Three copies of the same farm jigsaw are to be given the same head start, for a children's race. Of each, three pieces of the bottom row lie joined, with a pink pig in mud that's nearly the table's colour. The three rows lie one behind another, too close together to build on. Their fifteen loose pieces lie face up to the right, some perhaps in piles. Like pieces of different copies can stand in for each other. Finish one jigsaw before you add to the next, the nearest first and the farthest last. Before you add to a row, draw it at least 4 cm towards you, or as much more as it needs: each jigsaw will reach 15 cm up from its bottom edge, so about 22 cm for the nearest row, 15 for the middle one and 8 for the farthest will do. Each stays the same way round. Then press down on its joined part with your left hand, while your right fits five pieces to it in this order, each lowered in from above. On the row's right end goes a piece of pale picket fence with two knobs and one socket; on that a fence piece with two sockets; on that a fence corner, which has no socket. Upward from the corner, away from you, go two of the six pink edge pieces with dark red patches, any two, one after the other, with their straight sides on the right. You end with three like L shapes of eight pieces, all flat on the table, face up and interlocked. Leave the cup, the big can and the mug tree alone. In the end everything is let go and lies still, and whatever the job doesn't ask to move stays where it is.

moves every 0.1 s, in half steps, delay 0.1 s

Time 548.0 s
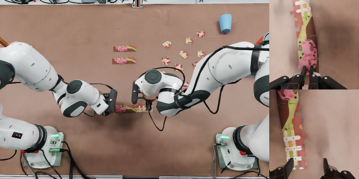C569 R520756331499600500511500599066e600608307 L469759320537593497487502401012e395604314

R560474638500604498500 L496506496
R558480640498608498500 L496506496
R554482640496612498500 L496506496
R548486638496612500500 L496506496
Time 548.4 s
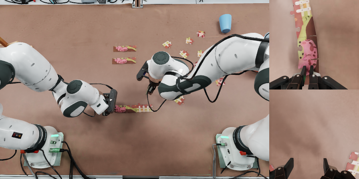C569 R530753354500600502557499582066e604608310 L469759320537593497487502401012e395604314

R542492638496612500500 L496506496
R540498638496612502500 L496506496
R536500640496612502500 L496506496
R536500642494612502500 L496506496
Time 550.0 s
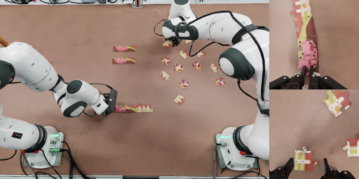C569 R559755433502600501563499422066e601632335 L469759320537593497487502401012e395604314

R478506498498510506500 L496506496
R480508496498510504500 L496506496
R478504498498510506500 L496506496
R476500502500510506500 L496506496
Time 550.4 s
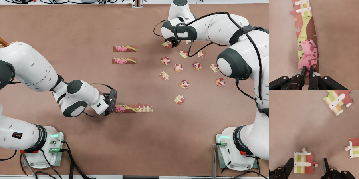C569 R559758433503600500562498421066e601635336 L469759320537593497487502401012e395604314

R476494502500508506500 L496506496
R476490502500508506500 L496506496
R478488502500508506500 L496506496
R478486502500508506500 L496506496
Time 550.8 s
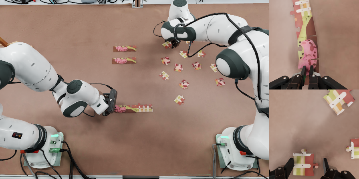C569 R559759433503600500561498421066e600636337 L469759320537593497487502401012e395604314

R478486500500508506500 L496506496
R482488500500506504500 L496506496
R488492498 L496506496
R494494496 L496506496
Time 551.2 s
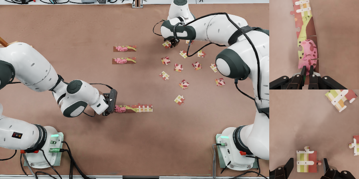C569 R557758434500600500559500419066e600636337 L469759320537593497487502401012e395604314

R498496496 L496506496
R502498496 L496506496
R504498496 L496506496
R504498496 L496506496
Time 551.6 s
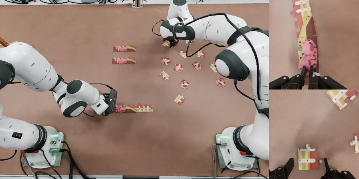C569 R556757434500600500559500419066e600636336 L469759320537593497487502401012e395604314

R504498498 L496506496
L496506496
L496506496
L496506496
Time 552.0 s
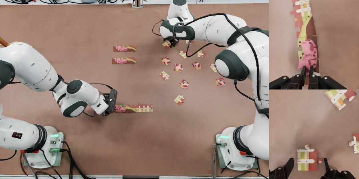C569 R556758434500600500559499419066e599636336 L469759320537593497487502401012e395604314

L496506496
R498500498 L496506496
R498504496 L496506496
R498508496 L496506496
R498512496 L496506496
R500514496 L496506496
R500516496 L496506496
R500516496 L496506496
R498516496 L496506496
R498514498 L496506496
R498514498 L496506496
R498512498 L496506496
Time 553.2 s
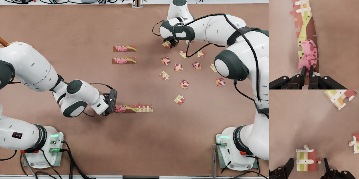C569 R556758433501600499559499419066e599636336 L469759320537593497487502401012e395604314

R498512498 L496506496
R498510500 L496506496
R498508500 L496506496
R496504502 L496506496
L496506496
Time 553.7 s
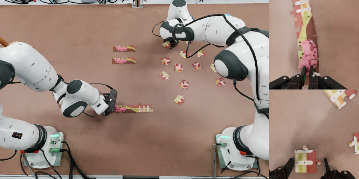C569 R556760433501600499559499419066e599637337 L469759320537593497487502401012e395604314

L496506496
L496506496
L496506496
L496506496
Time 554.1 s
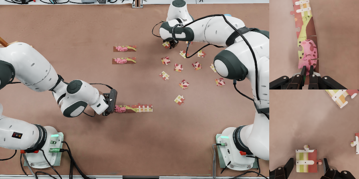C569 R556760433500600500559499419066e599637337 L469759320537593497487502401012e395604314

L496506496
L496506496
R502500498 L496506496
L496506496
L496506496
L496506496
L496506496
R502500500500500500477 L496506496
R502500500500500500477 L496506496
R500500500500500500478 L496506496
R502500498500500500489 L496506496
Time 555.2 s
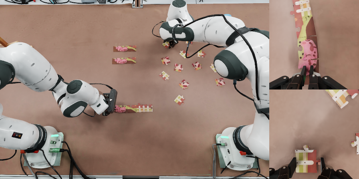C569 R556760434500600500559500419054e599637337 L469759320537593497487502401012e395604314

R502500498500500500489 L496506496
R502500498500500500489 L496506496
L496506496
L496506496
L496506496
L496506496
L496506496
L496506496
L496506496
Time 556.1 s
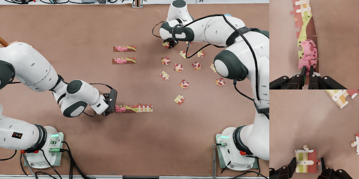C569 R556760433500600500559500419054e599637336 L469759320537593497487502401012e395604314

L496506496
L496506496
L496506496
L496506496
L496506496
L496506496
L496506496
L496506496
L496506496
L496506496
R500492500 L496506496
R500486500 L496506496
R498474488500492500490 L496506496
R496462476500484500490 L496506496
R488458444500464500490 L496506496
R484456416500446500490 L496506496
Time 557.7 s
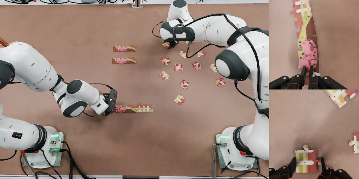C569 R555758431499600499562500421054e600634335 L469759320537593497487502401012e395604314

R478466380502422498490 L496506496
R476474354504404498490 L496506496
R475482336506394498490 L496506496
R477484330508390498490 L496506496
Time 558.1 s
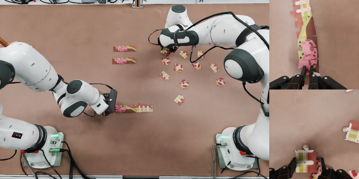C569 R550755414498600497587500450054e602624329 L469759320537593497487502401012e395604314

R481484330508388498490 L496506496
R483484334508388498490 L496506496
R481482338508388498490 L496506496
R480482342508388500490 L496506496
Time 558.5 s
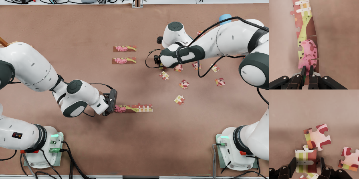C569 R545755387499600497600501504054e605614320 L469759320537593497487502401012e395604314

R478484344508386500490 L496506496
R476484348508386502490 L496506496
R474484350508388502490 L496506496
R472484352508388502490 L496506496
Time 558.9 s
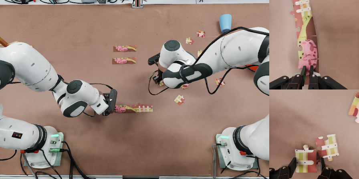C569 R541755360500600496581502559054e607607311 L469759320537593497487502401012e395604314

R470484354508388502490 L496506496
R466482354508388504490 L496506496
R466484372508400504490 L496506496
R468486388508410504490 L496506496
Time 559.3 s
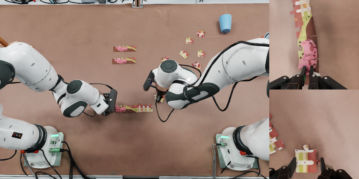C569 R537755335501600496537503593054e607603304 L469759320537593497487502401012e395604314

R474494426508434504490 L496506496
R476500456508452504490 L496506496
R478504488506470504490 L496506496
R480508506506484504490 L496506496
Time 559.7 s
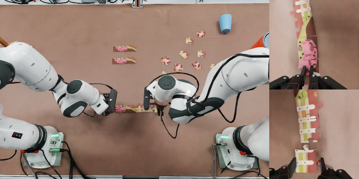C569 R536756320502600498504502600054e607602299 L469759320537593497487502401012e395604314

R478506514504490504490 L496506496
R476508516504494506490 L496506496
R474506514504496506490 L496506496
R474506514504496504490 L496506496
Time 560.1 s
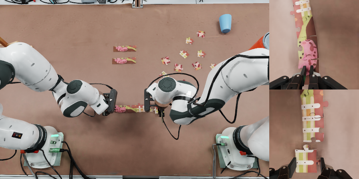C569 R536757319502600498500502600054e607602299 L469759320537593497487502401012e395604314

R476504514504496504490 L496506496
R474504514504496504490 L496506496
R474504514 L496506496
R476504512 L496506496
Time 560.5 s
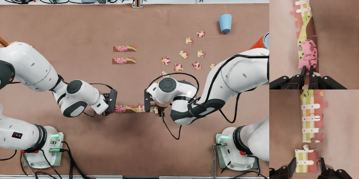C569 R536757320501600499498501600054e606602300 L469759320537593497487502401012e395604314

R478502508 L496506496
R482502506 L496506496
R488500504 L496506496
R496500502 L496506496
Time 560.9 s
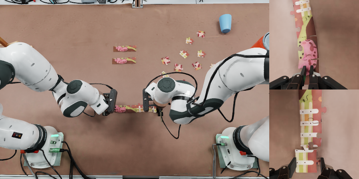C569 R533757321500600500497500600054e605603300 L469759320537593497487502401012e395604314

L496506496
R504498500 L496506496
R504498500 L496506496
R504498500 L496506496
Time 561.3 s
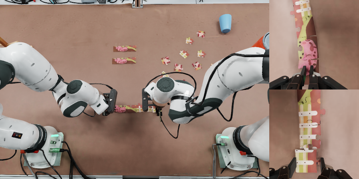C569 R532758321499600500498500600054e605603301 L469759320537593497487502401012e395604314

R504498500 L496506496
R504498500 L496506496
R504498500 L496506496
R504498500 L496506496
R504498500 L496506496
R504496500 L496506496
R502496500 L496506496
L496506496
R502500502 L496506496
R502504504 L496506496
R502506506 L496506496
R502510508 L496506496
